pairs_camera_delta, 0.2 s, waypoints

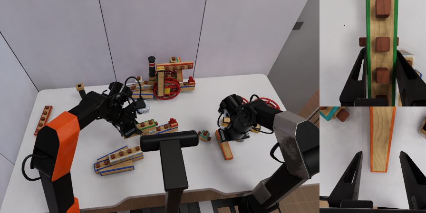R 269 136 877, -4 48 87, 98 -13 12, 47. L -79 85 842, 47 40 79, 35 73 -58, 31. Camera 830, 0 -62 -78

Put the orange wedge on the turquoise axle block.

R: position x=+0 y=+0 z=+0 | L: position x=+7 y=+23 z=-10 rotation rx=+0.0 ry=+0.3 rz=+0.3 grip=-31
